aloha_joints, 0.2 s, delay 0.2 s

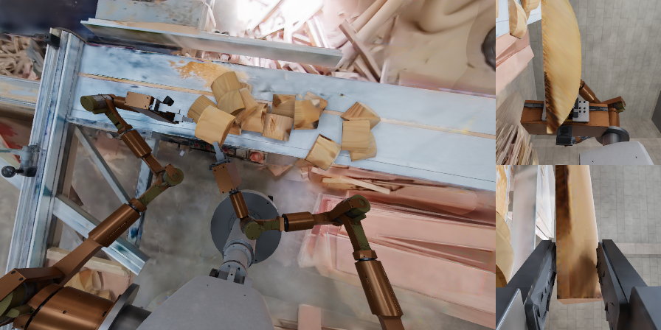R joints 154 -98 -155 -98 -31 71 -21, 510 132 200, 85 53 4, -5 1 100, 18. L joints 27 105 -152 -84 -63 129 -30, 588 267 209, -3 -100 4, 2 4 100, 84. Base. Head 12 46. Camera 468 -30 762, 0 8 -100, 20 -98 -8
[0.465, 1.825, -2.658, -1.466, -1.106, 2.251, -0.522, 1.00, 2.686, -1.718, -2.704, -1.706, -0.539, 1.244, -0.369, 0.21, 0.000, 0.000, 0.000, 0.210, 0.803]

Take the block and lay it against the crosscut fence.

[0.465, 1.845, -2.658, -1.471, -1.101, 2.240, -0.515, 0.89, 2.686, -1.718, -2.704, -1.706, -0.539, 1.244, -0.369, 0.04, 0.000, 0.000, 0.000, 0.209, 0.803]
